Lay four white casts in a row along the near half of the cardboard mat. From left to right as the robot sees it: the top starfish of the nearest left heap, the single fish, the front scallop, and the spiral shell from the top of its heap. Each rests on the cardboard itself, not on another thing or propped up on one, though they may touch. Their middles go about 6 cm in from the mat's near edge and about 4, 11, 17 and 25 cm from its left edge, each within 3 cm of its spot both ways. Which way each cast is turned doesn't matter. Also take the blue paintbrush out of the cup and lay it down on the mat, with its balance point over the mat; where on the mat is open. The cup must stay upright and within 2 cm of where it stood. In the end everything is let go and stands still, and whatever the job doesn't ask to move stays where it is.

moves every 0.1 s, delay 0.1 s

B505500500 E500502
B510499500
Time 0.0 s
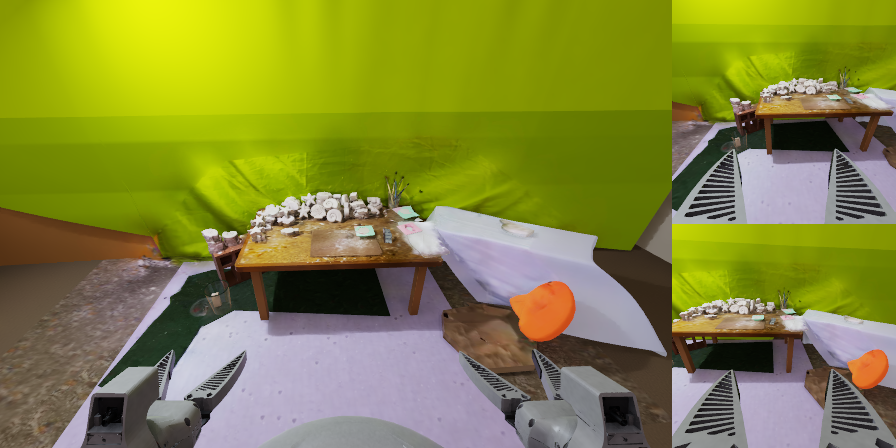C530 R572614327500536593600498501119e551561166 L442611327499538592600500502118e440558164 E500530

B515499501
B519499501
B520499501
B521498501
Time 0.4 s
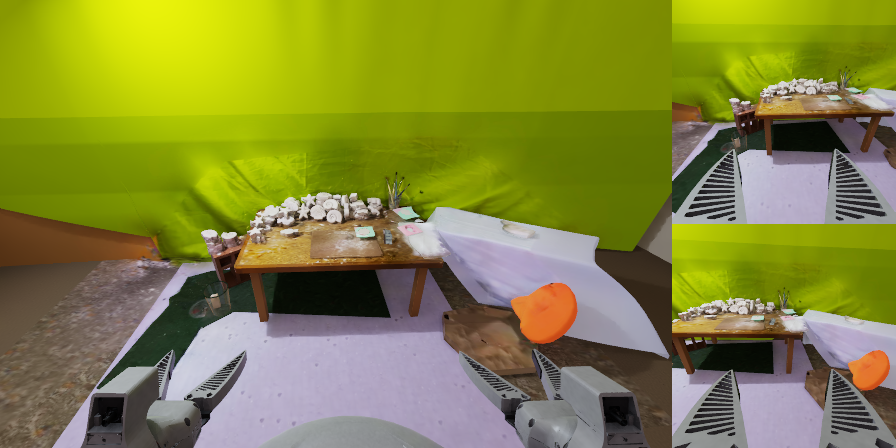C530 R572614328500536593600498501119e551561167 L442611328499538592600500502118e441558165 E500530

B521498500
B521498500
B522498501
B522498501
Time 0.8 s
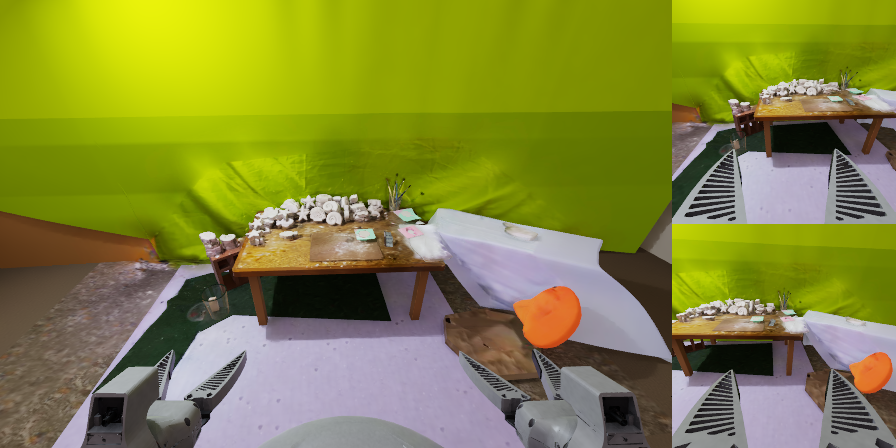C531 R575614330501536593600498499119e551561169 L445611332500538592600500500118e441558169 E500530

B522498501
B522498501
B522498501
B521498501
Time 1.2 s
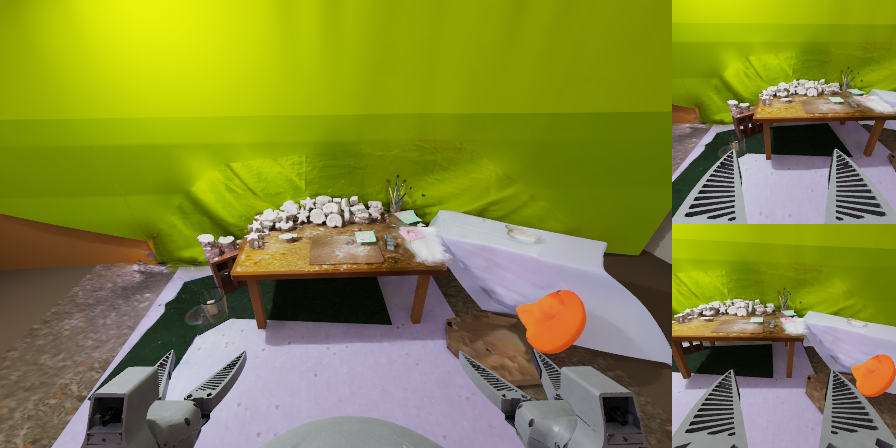C530 R570614329500536593600498500119e548561168 L440611330499538592600500501118e438558167 E500530

B521498501
B521498501
B521498501
B522498501
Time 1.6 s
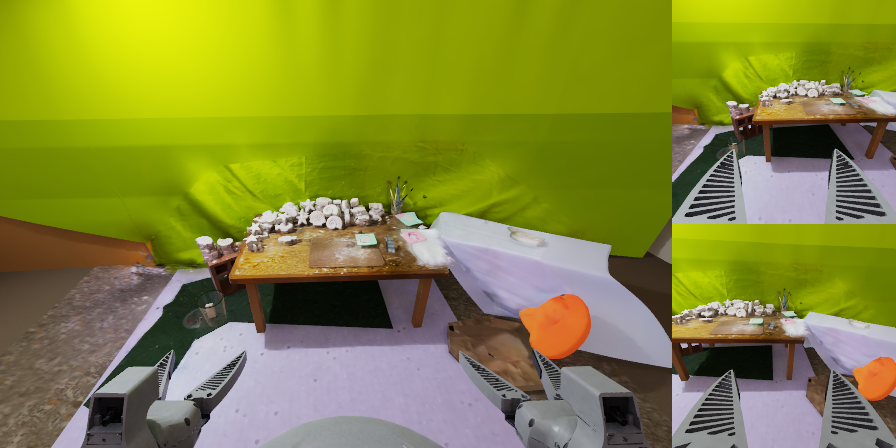C530 R571615326499536593600498501119e551562165 L441612326498538592600500502118e441559163 E500530

B522498501
B522497501
B522497501
B522497501
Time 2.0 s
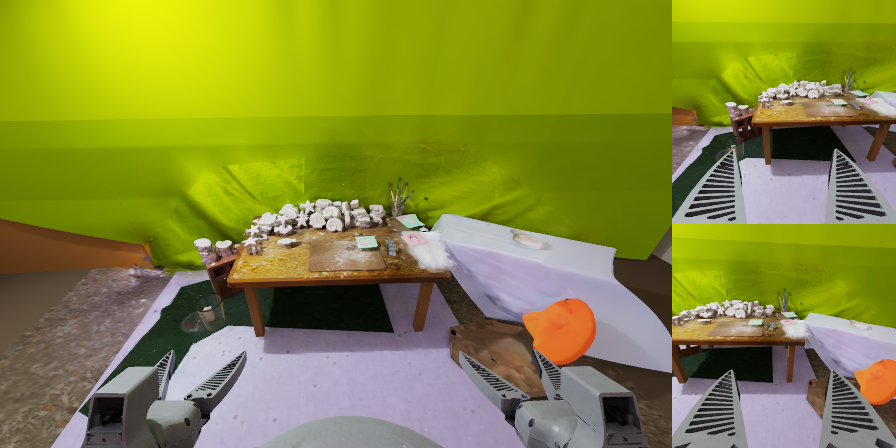C530 R572618329499536593600498501119e552566168 L442616329498538592600500502118e441562166 E500530

B522498501
B521498501
B521498502
B521498501
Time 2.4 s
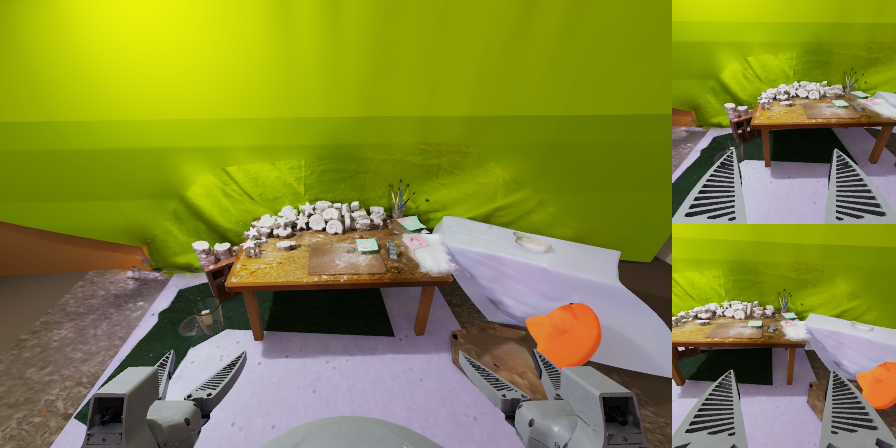C529 R574613328499536593600498501119e554561167 L444611328498538592600500502118e444557165 E500530

B521498501
B522498501
B522498501
B522498501
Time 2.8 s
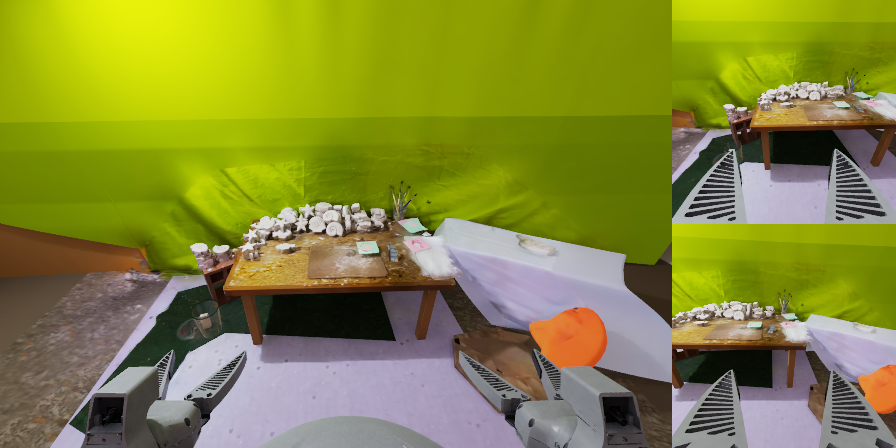C531 R573618327500536593600498501119e552565166 L443615328499538592600500502118e441562164 E500530

B522498501
B522498501
B521498501
B521498501
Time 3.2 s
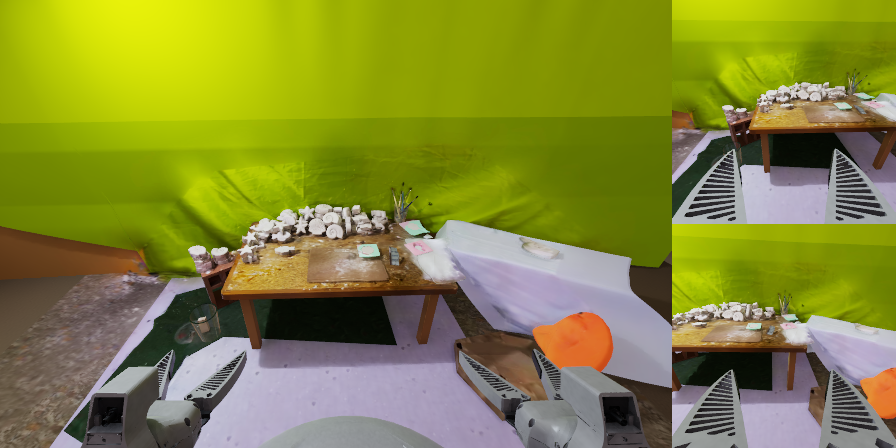C530 R572616327500536593600498500119e550563166 L442613329499538592600500501118e439560165 E500530

B521497501
B521497502
B522497502
B522498501
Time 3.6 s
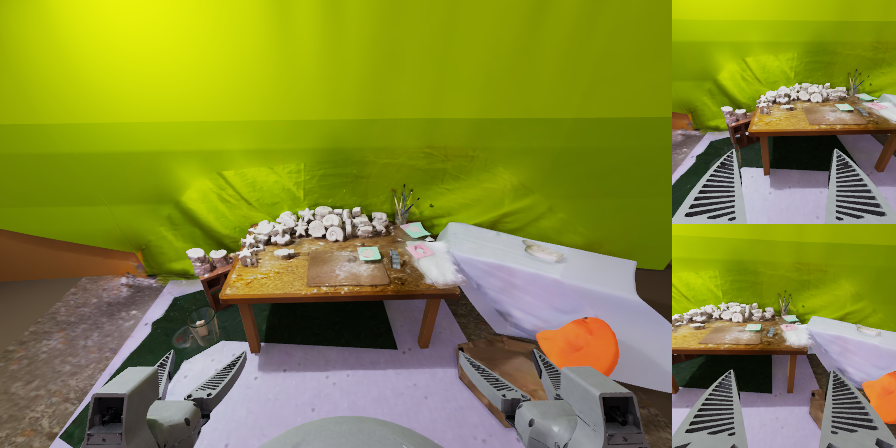C531 R571615330499536593600498502119e550563169 L440613330498538592600500502118e440559167 E500530

B522498501
B522498501
B522498501
B522498501
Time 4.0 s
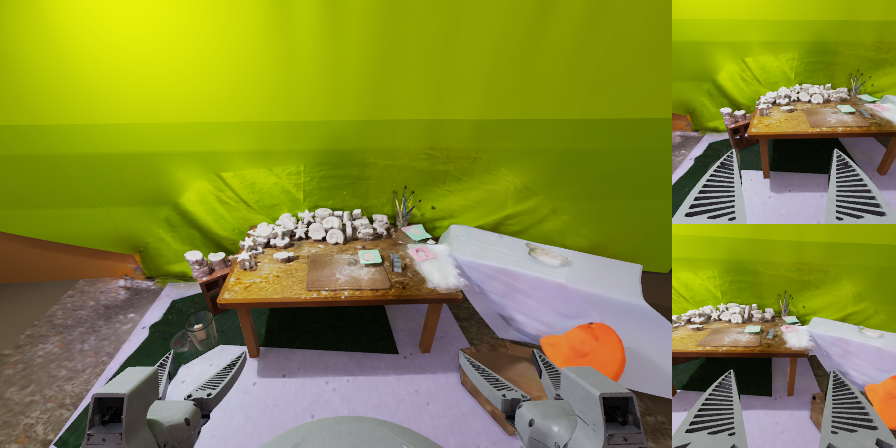C530 R572615327498536593600498502119e553562166 L442613325497538592600500503118e443559162 E500530

B522498501
B521498501
B521498501
B521498501
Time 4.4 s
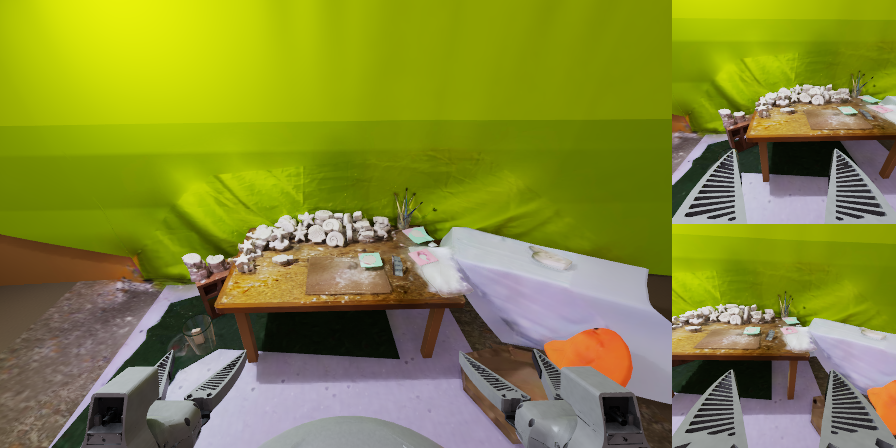C530 R566612328500536593600498501119e545559167 L435610329498538592600500502118e434556165 E500530

B521498501
B522498501
B522497501
B522497501
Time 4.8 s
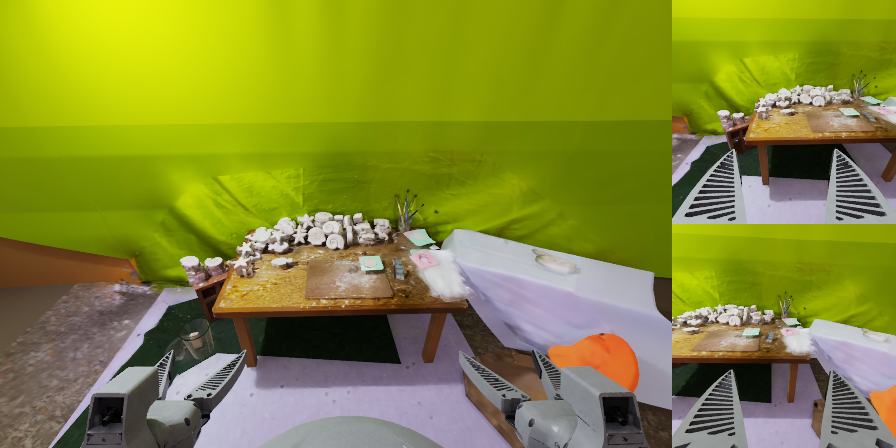C530 R573615329500536593600498501119e552562168 L443612329499538592600500502118e442559166 E500530

B522497501
B522498501
B521498501
B521498501
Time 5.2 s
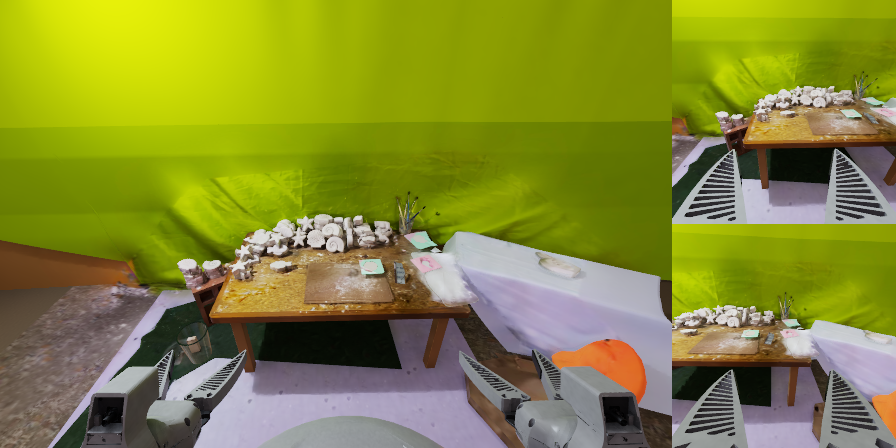C531 R571615328500536593600498501119e549562167 L441612329499538592600500501118e439559166 E500530

B521498501
B521498501
B522498502
B522498501
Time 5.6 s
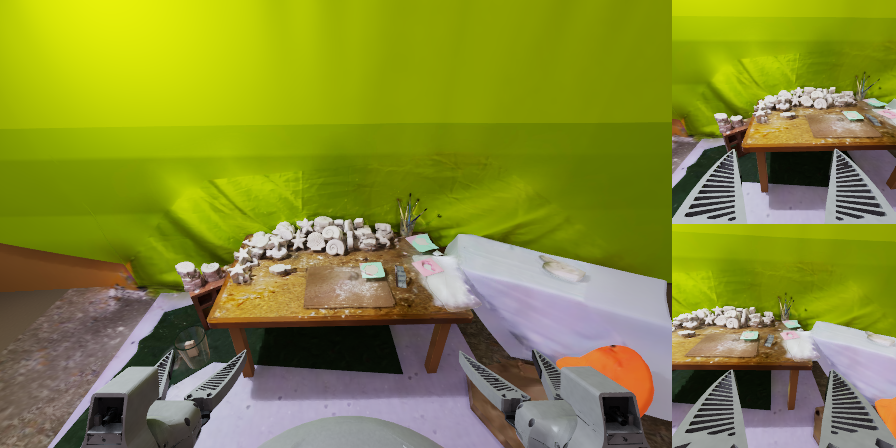C530 R572616331500536593600498501119e551563171 L442614332498538592600500502118e440560168 E500530

B522498501
B522498501
B522498501
B522498501
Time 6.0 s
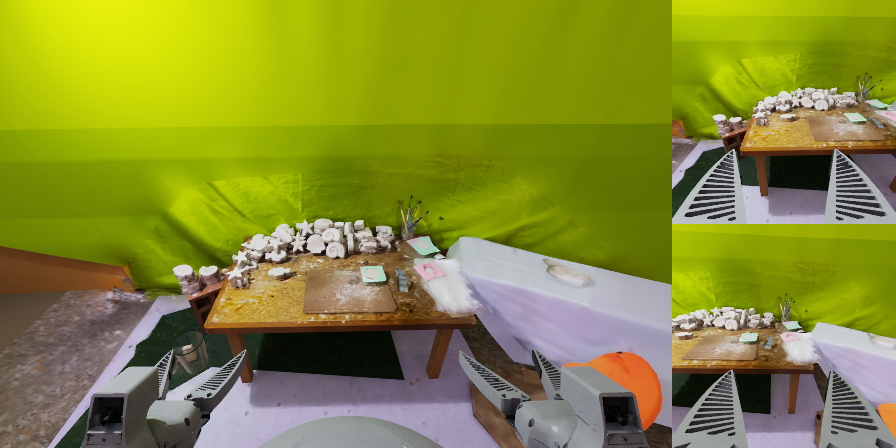C531 R571612331499536593600498502119e551559170 L440610330498538592600500503118e441556167 E500530

B521497501
B521497501
B521497501
B521498502
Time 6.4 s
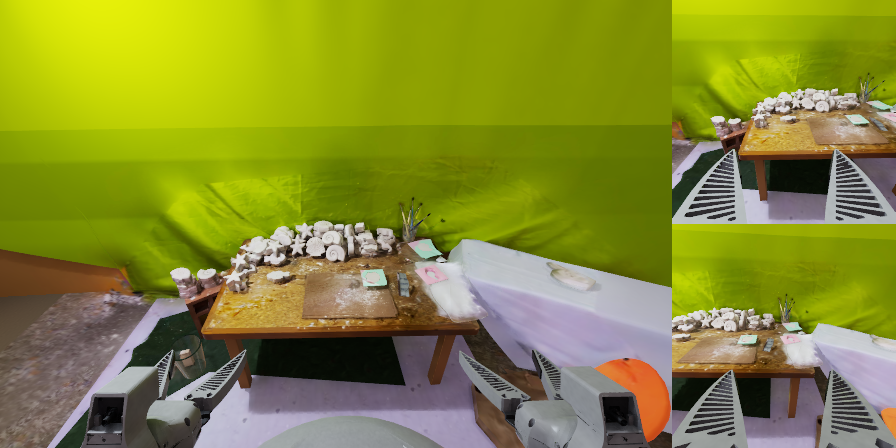C530 R570615325498536593600498502119e551562163 L440613323497538592600500503118e441559160 E500530

B522498502
B522498501
B522498501
B522498501
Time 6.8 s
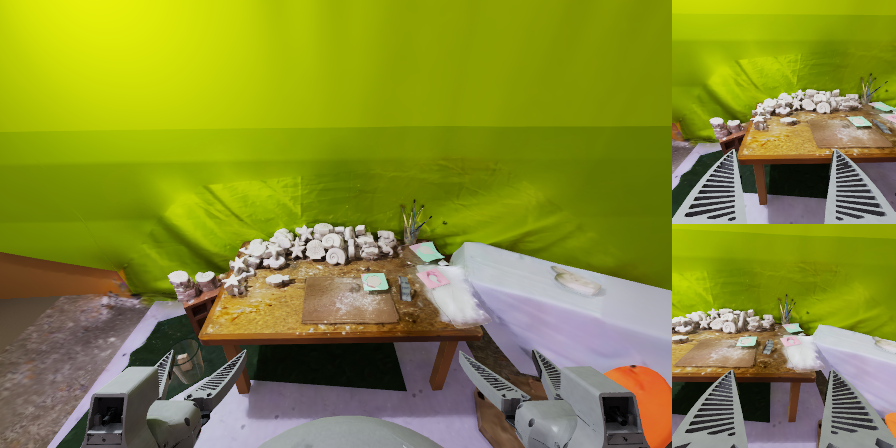C531 R573618328500536593600498501119e552565167 L443616328498538592600500502118e442562165 E500530

B522498501
B522498501
B522498501
B521498501
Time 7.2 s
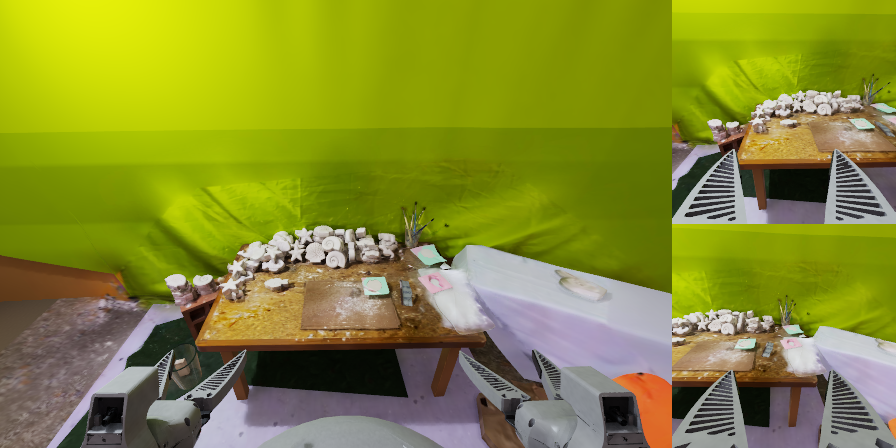C529 R570609332500536593600498501119e549556171 L440607332498538592600500502118e438553169 E500530

B521498501
B521498501
B521497501
B522497501
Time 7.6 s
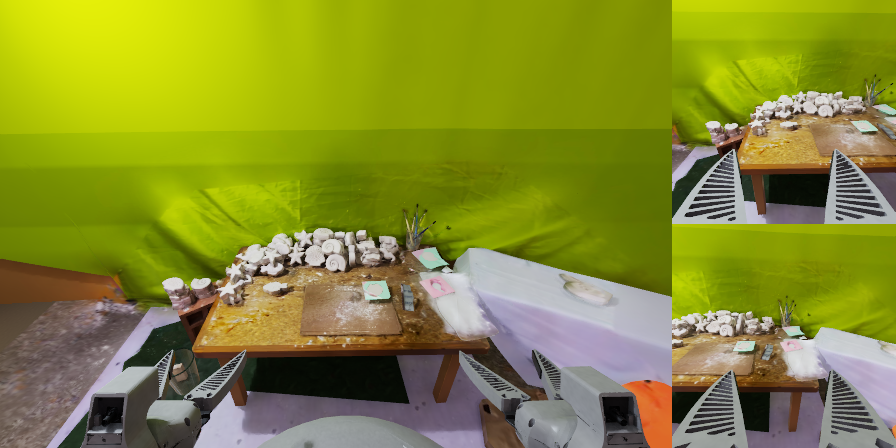C530 R571613328499536593600498501119e550560167 L441610328498538592600500502118e440557165 E500530

B522497501
B522498501
B522498501
B522498501
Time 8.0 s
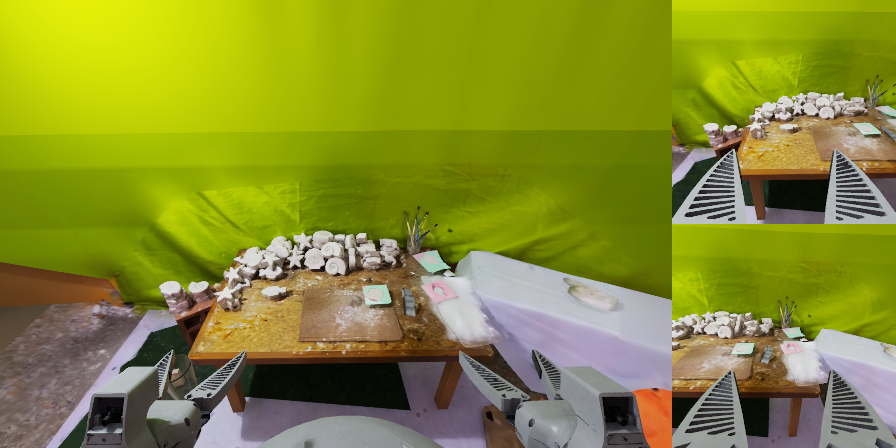C530 R573614330499536593600498501119e552561169 L443612330498538592600500502118e442558167 E500530

B521498502
B521498501
B521498501
B521498501
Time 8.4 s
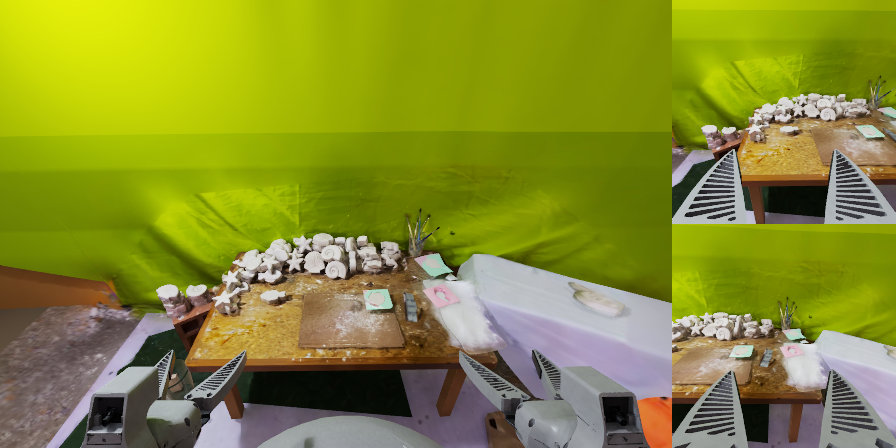C531 R573617330499536593600498501119e553564169 L443614330498538592600500502118e442561166 E500530

B522498501
B522498501
B522498501
B522498501
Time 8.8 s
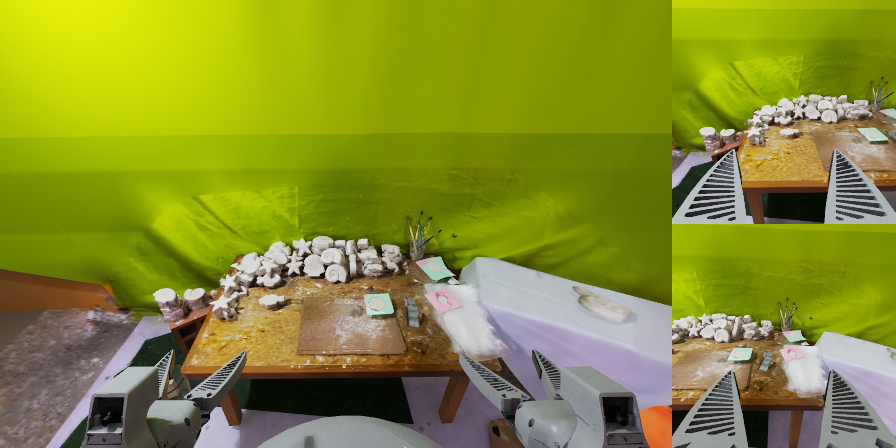C531 R577615327500536593600498501119e556562166 L447613327499538592600500502118e445559164 E500530

B522498501
B522497501
B521497501
B521497502
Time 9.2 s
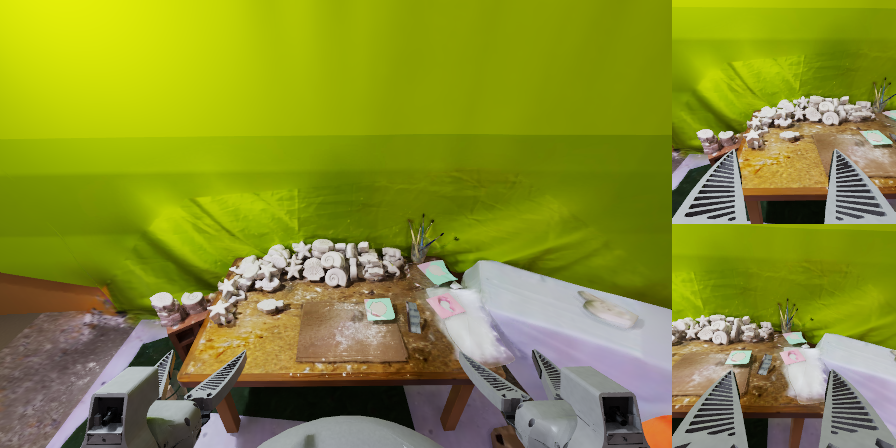C530 R570614330499536593600498501119e550561169 L440611330498538592600500502118e439558167 E500530

B521498502
B521498501
B522498501
B522498501
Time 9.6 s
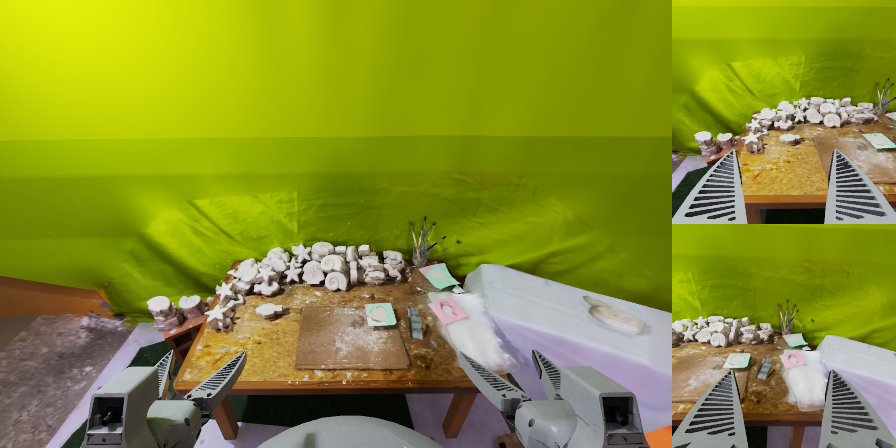C531 R571615328500536593600498501119e550562167 L441612328499538592600500502118e439559165 E500530

B522498501
B522498501
B517498501
B512498501
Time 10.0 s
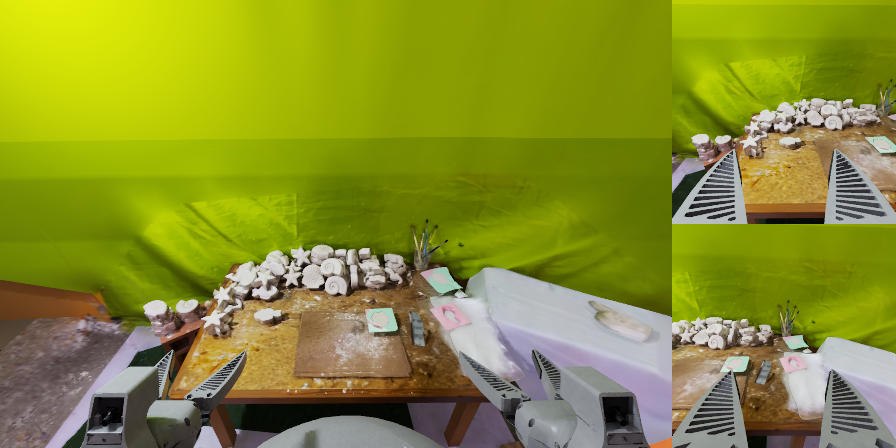C530 R572614327501536593600498500119e549561166 L441612328500538592600500501118e438558165 E500530

B507498501
hold
hold
hold
